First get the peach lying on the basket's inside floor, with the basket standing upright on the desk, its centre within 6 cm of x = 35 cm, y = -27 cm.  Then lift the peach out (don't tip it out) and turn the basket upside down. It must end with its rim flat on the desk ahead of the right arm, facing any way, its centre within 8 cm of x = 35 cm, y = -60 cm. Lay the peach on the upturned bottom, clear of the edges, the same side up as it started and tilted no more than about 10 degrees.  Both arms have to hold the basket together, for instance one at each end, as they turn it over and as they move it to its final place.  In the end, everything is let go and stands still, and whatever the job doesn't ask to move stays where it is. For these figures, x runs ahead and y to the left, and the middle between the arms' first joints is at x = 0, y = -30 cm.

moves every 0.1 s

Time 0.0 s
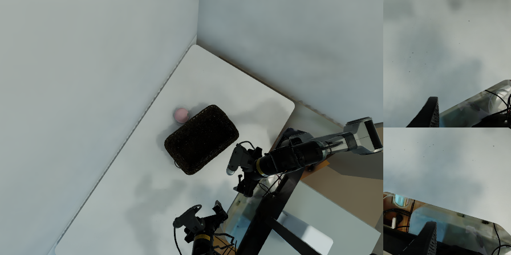C583 R544697232470592476535534587100 L519704202514589542571461559100

R492505509501502499500 L491506511
R485510519502505499500 L482513522
R472518534505508498500 L469521539500501502489
R463523544506510498500 L461525552502502502489
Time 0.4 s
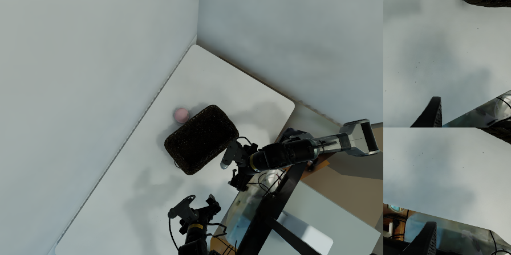C583 R539701238472594480542530586100 L513711209514591539571463560093

R456526552507512498500 L455527560503502502486
R453526556508513499500 L453529562503502502491
R452525557509513499500 L452529563503502503488
R453525558509513499500 L452529563502502503491
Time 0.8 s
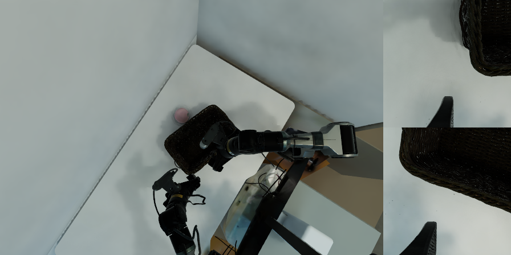C583 R524712254475596492555521581100 L498723228514592537573465558077

R453525558509513499500 L453527561503501502488
R454525559508513498500 L455526558502501502492
R454525559508514498500 L464520545502501502493
R454525559508514498500 L473515534
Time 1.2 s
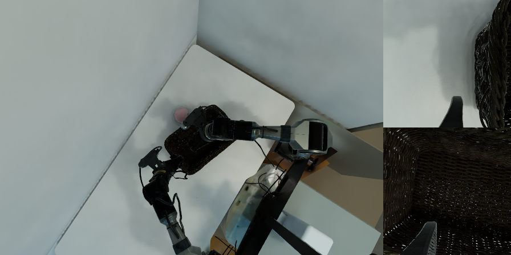C583 R509722272479598503566512574100 L483734245512592538574466558066

R457524557509514498500 L486506518
R460522555508513498500 L494499509
R470517544507511498500 L498495503
R479512535505509498500 L499494501
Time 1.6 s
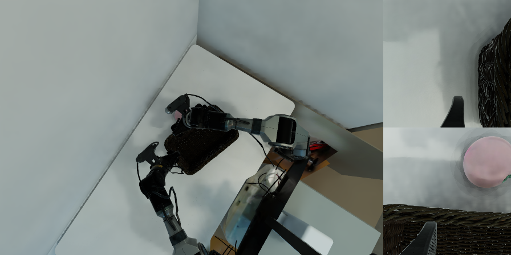C583 R495731286481597513575505566100 L481736248512592538574466558066

R491505522503506499500 L499494501
R498499513502503499500 L499495501
R501496508 L499495501
R502495506 L499494501
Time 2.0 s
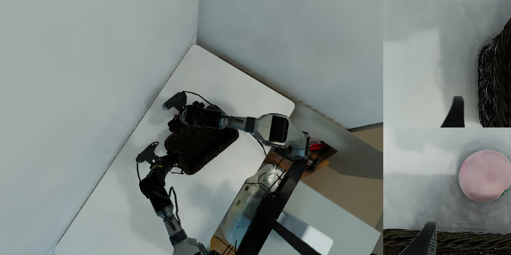C583 R493732289483597515577504564100 L481736248512592538574466558066

R502496506 L499495501
R502497506 L499495501
R502497506 L499495501
R502497505 L499495501
R503496506 L499494501
R502496505 L499495501
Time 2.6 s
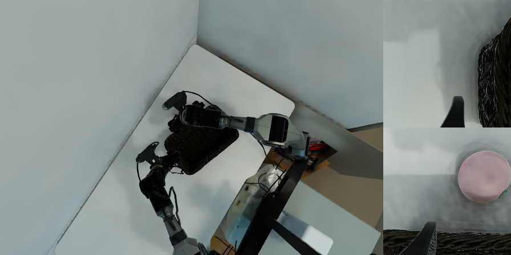C583 R493732290483597516577503564100 L481736248512592538574466558066

R502497505 L499495501
R502497504 L499495501
R502497504 L499495501
R502497504 L499495501
R502497504 L499495501
R502497504 L499495501
R501497503 L500496500
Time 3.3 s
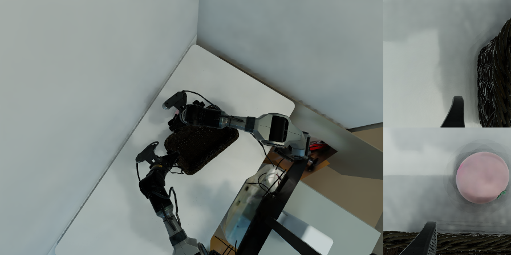C583 R494732290484597516577503563100 L481735249512591539575466557066

R501497502 L500497500
R500497501
R500497501
R500497501
R500498501
R500497500
R500497500
R500497500
R500497500
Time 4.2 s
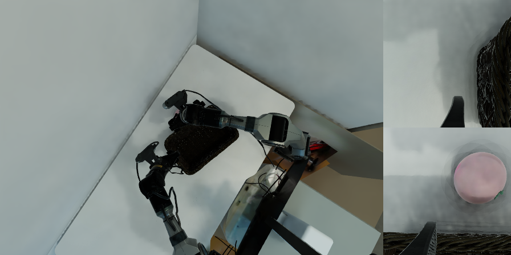C583 R494732291484597516578502563100 L481734249512591539575466557066

R500497500
R500498500
hold
hold
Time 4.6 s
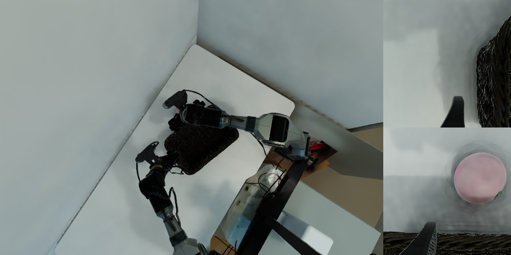C583 R494731291484597516578503563100 L481734249512591539575466557066

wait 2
L503509505498501499491
L506518511496501499491
L509532515495501498491
L513543518495501498495
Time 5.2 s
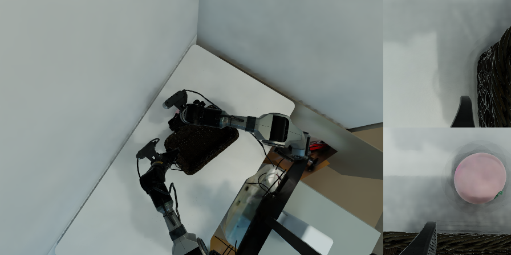C583 R494731291483597516578503563100 L481739251513592537575467557055

L513541515496501498500
L509534513
L505520510500500500460
L502510507501499500460
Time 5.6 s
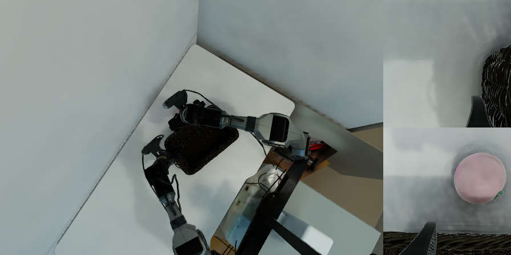C583 R494731291483597516578503563100 L483748254514593534575468557031

L502505505501499500460
L502504504501499500479
L503504504500499500484
L503504504500500500484
L503504504500499500484
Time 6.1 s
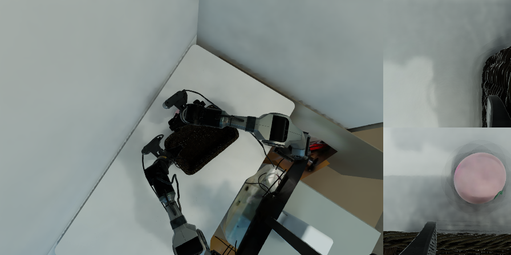C583 R494731291484597516578503563100 L483748254514593534575468557017

L503504504
L503505504
L503504504
L503505503
L503505503
L503505503
L503504503
L503504503
L503505503
L503504503
L503505503
L503505503
L503505503
L500495497500498500490
L498485490500497500490
L491485470500493499490
L483487453501489500490
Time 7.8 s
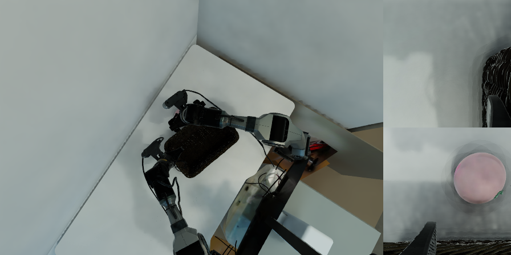C583 R494731291484597516578503563100 L483746248513594532574470560017

L477491444502486500490
L473493443504485500490
L474493444504485500490
L476493445505485500490
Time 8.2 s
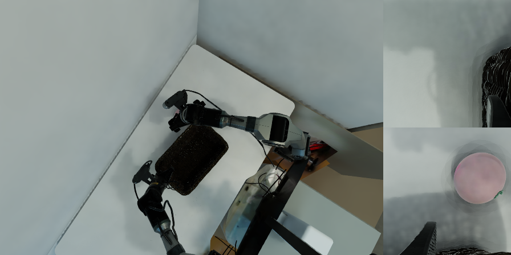C583 R494731291484597516578503563100 L474746227507594532563470571017

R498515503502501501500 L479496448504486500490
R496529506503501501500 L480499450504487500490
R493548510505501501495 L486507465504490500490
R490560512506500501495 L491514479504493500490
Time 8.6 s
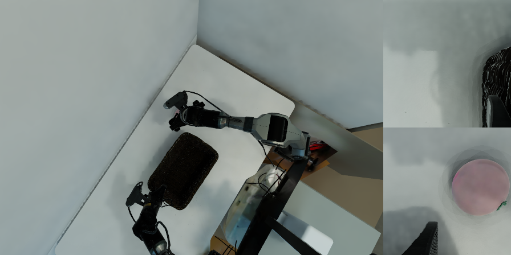C583 R493740293482596520578501562097 L469747212503594534554469578017

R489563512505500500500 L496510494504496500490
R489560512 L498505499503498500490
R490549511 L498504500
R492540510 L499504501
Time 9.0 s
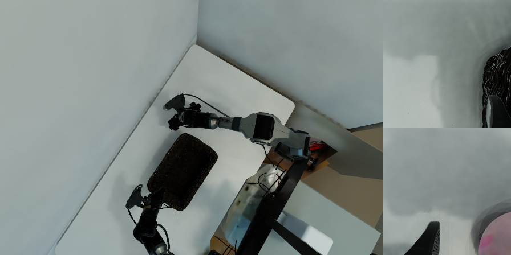C583 R490758297483596524578499562095 L468748211503593537553468578017

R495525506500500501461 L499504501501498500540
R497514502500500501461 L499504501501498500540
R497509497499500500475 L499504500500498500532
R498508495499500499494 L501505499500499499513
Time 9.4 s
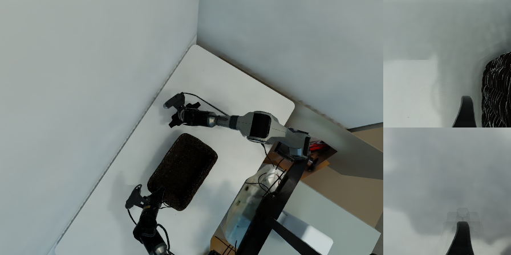C583 R490762299482595524579499562057 L467748211502593537553468578055

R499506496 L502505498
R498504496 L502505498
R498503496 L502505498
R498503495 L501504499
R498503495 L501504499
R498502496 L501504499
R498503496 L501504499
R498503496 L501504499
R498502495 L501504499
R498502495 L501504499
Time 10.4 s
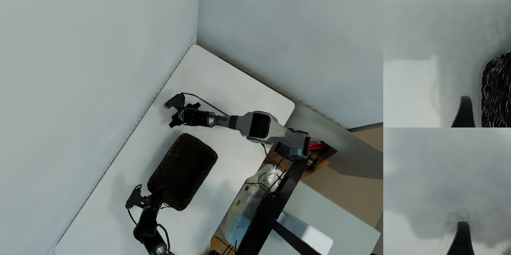C583 R490763299483595524579499561057 L468748211502593538553467578055

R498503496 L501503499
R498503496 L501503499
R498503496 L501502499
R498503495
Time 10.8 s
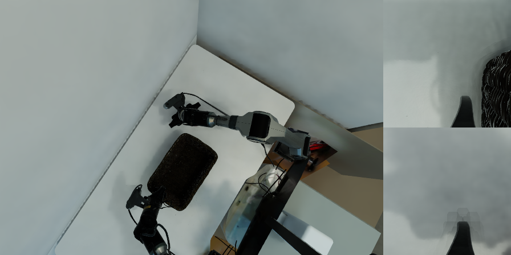C583 R490763299483595524579499561057 L468748211502593538552467579055

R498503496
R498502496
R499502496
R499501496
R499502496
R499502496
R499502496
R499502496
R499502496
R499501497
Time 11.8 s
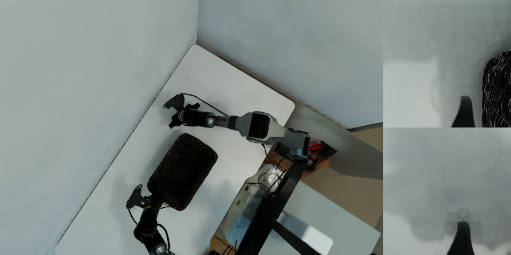C583 R490763298482595524579499562057 L468749211502593537553467578055

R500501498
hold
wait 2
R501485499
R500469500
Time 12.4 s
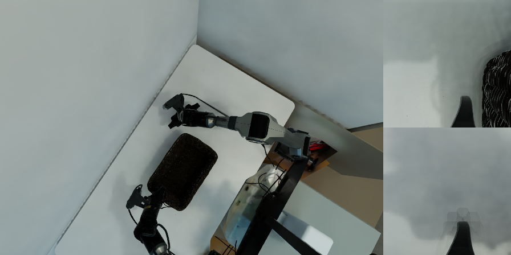C583 R489762298483596524579499561057 L468749211502593537553467578055

R505451500500492500510
R510438499500484501511
R517449498500474501514
R525466499500468500509
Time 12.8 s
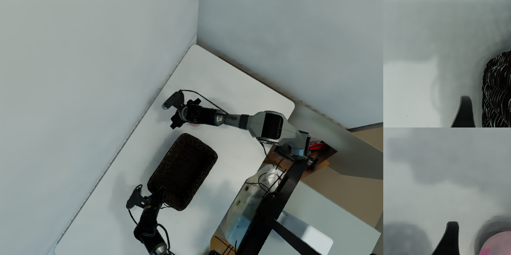C583 R492745296478596519567500575072 L468749211502593537553467578055

R530484500500465499511
R529490500500463500507
R526490499501463502510
R525488499501463503507
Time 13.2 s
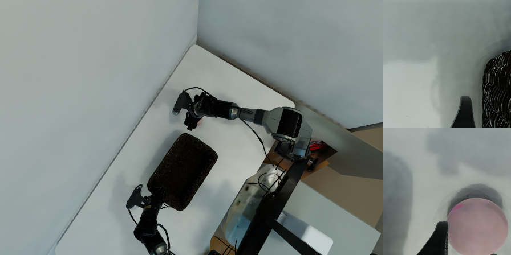C583 R503742295475596508532501595085 L468749211502593537553467578055

R524488499501464503510
R523488499501466503507
R519491500501472502506
R516493499500478501500
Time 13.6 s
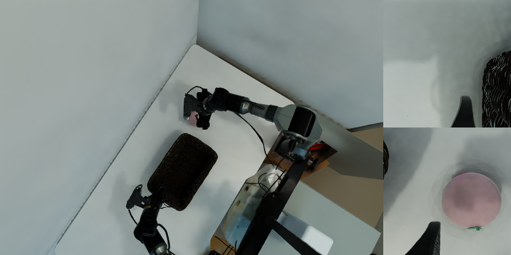C583 R510739295471596498497501600095 L468749211502593537553467578055

R511496500500487501500
R507497500500494500500
R505498501
R504498501
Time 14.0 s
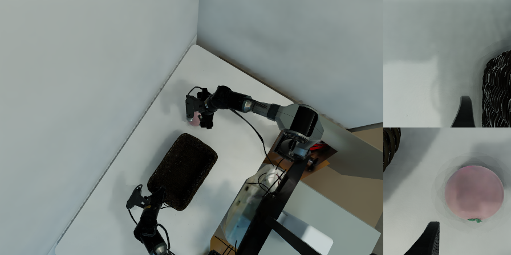C583 R512738294472596495490502599096 L468749211502593537553467578055

R503498501
R503498501
R503498501
R503498501
R503498501
R503499501
R502500501
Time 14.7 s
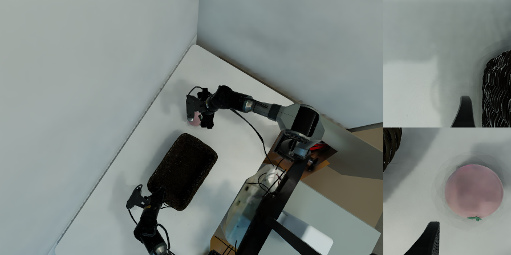C583 R512738294471596496489501599096 L468749211502593537553467578055

hold
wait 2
R500512498
R499523496
R495538494
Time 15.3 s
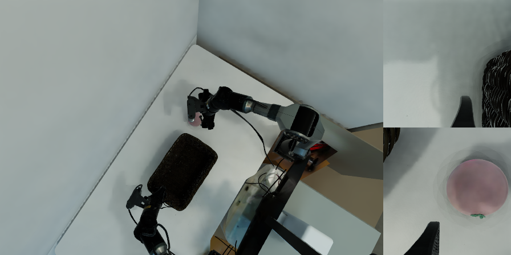C583 R513741294472596495490502599096 L468749211502593537553467578055

R490548492
R486551492
R483548493
R484539496
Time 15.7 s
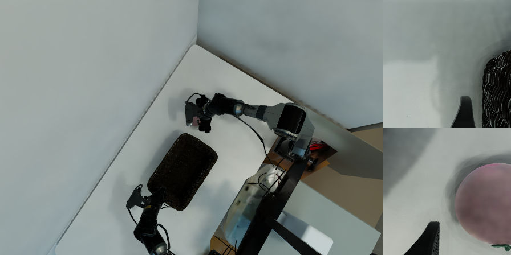C583 R511757292473596495490502599096 L468749211502593537553467578055

R486531498
R490519498500499502461
R493510498500499502461
R494504499501499502475
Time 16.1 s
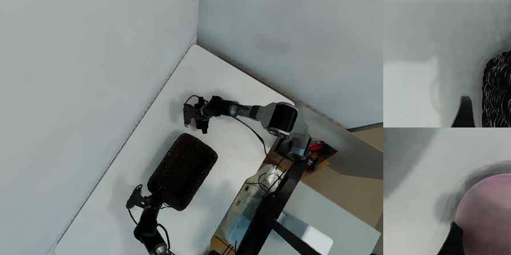C583 R509762292472596495489502599064 L468749211502593537553467578055

R495503499501500501492
R496503499501500501495
R495503499501500501495
R495502499501500501495
R495502499501500501505
R496502499
R496502499
R496503499
R495503499
R496502499
R496502499
R495502499
R495502499
R496502499
R496503499
R495503499
R495502499
R497487499
R498473499
R500449499
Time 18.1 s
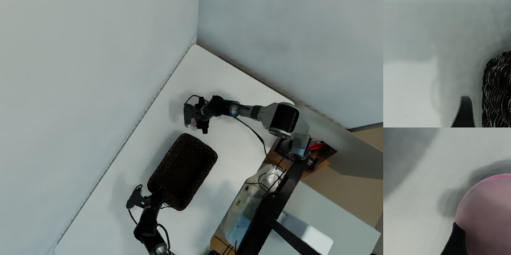C583 R510759292473596494489503599062 L468749211502593537553467578055

R500429500
R499419494501502502500
R498417487501504502500
R492441463501510502500
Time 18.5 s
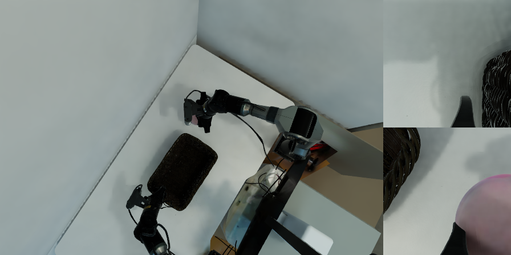C583 R510735289472596495492502600062 L468749211502593537553467578055

R486465440501515501500
R481485425501519501500
R480494421501521501500
R479494423501523502500
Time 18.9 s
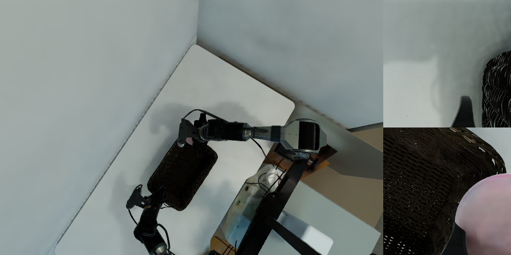C583 R506730265473596502510501599062 L468749211502593537553467578055

R477494424501523502500
R478503429501521502500
R480512435501520502500
R484531458501514502500
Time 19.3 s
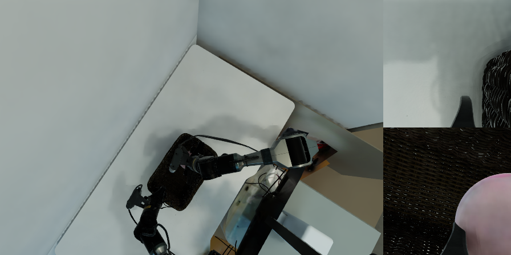C583 R500733241474596509531500595062 L468749211502593537553467578055

R487545479501509502500
R489554495501504503500
R489557500501502503500
R489549500500500504500
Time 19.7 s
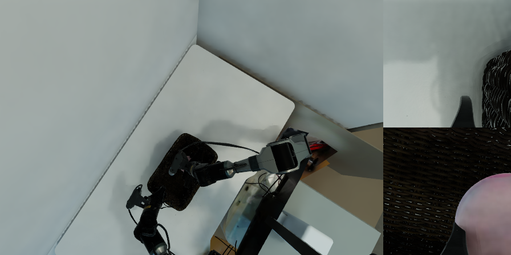C583 R499751239476596511536498593062 L468749211502593537553467578055

R489539499500500504500
R490520500500500504500
R491507500500500504500
R492501500500500503538
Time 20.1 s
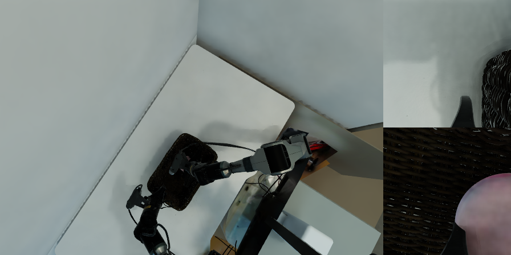C583 R498758238475596511536498593068 L468749211502593537553467578055

R493501500500500503538
R494501500500500503525
R494501500500500502506
R495502500
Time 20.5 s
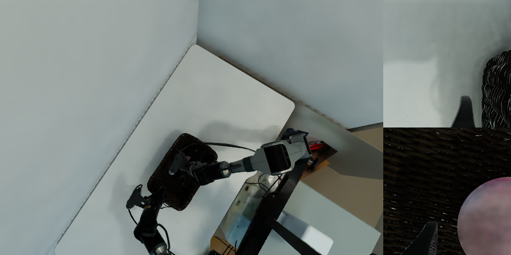C583 R497758238474596511536499593099 L468749211502593537553467578055

R496502501
R496502500
R496502500
R496502500
R496502500
R496502500
R496501500
R496500500
R497499500
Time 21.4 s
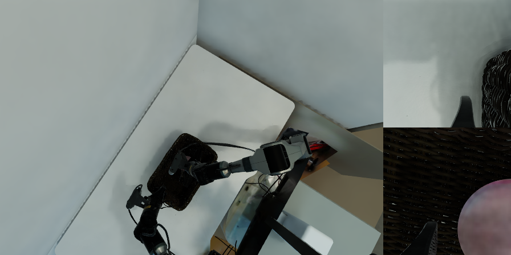C583 R497758238474596511536499593099 L468749211502593537553467578055

R497499500
R498499500
R498499500
R498499500
R498499500
R498499500
R498499500
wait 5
R500500500500500500460
R500500500500500500460
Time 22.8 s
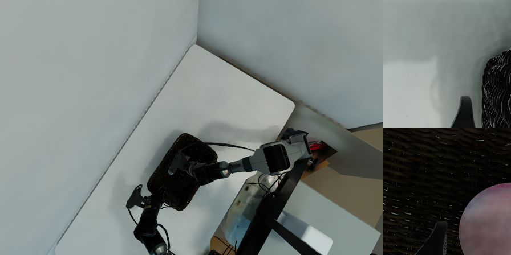C583 R496758239473596511536499593076 L468749211502593537553467578055

R500500500500500500471
R500500499500500500490
R500500499500500500494
R500500499500500500494
R500500499500500500494
R501486499500500500504
R502473499
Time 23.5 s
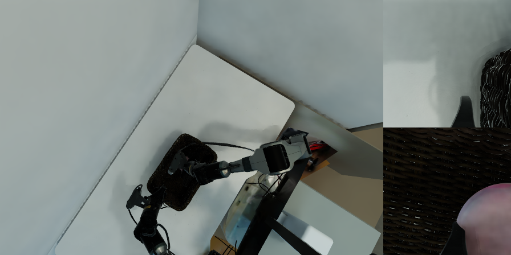C583 R496758239473596512537499593063 L468749211502593537553467578055

R504451498
R505432496
R516426490499496501500
R527429484499493501500
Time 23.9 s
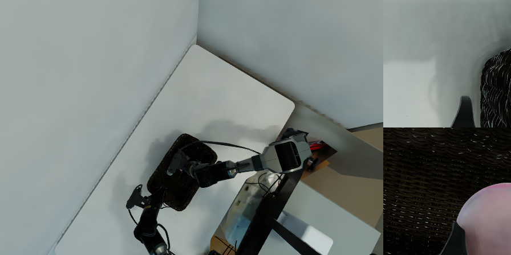C583 R498739239472595512537499593063 L468749211502593537553467578055

R547453473499487500500
R561475465500483499500
R571493461500481498500
R571500459500480499500
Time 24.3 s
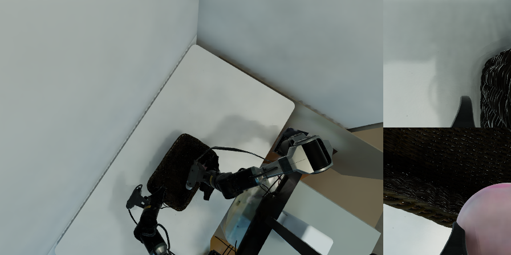C583 R517731228472596508521498598063 L468749211502593537553467578055

R562512464499482500500
R553523468499484501500
R533540480499490502500
R517550489499494502500
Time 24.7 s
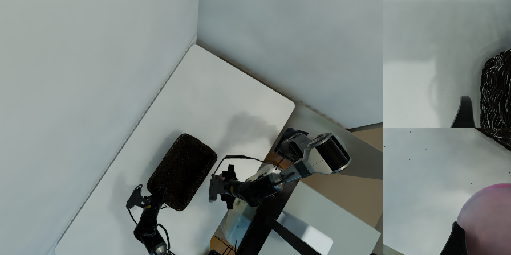C583 R534740219472596503505498600063 L468749211502593537552467578055

R505555496499498502500
R501557497
R501548498
R501538498
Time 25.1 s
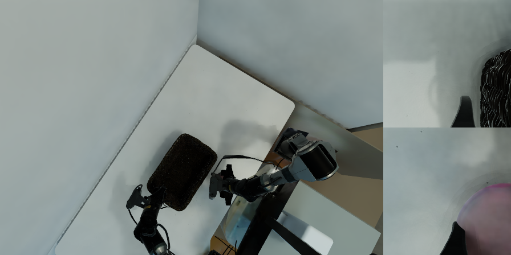C583 R535758219471596503504499600063 L468749211502593537552467578055

R501523498
R501513498
R502505499499499501532
R502502499499499500532
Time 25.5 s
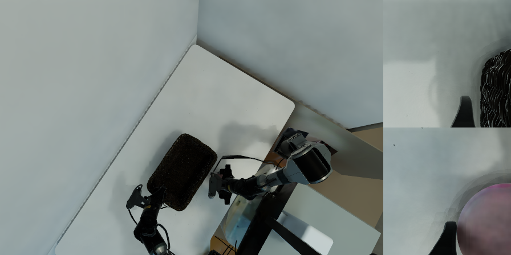C583 R534762219470595501504500600082 L468749211502593537552467578055

R503502500500499500521
R504501501
R505502501
R505502501
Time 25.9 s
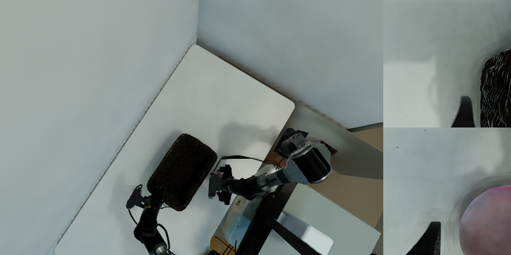C583 R534762218469595501504500600094 L468749211502593537552467578055

R505502501
R505502502
R505502502
R505502502
R505502502
R505502501
R504501501
